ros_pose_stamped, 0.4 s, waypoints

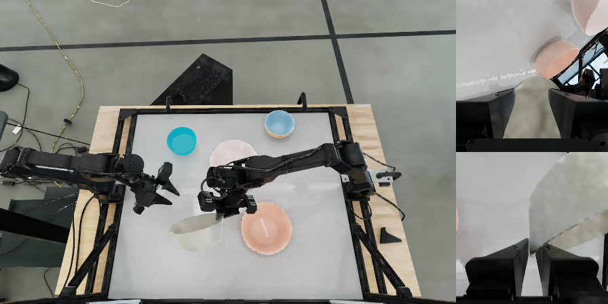R -121 48 147, -44 43 -79, -6 87 50, 6. L -58 199 157, -29 -77 -57, 55 -62 55, 39. Camera -297 5 1016, 42 1 -91, -1 -100 -2
right_pose: {position: {x: -0.1213, y: 0.0475, z: 0.1474}, orientation: {x: 0.085, y: -0.942, z: -0.245, w: 0.212}}
right_gripper: {position: 0.0064}
left_pose: {position: {x: -0.0582, y: 0.1991, z: 0.1569}, orientation: {x: 0.862, y: 0.205, z: -0.262, w: 0.382}}
left_gripper: {position: 0.0389}

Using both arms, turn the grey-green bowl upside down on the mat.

right_pose: {position: {x: -0.1174, y: 0.0403, z: 0.1507}, orientation: {x: 0.051, y: -0.941, z: -0.228, w: 0.243}}
right_gripper: {position: 0.0000}
left_pose: {position: {x: -0.0669, y: 0.1967, z: 0.1571}, orientation: {x: 0.879, y: 0.156, z: -0.252, w: 0.373}}
left_gripper: {position: 0.0377}
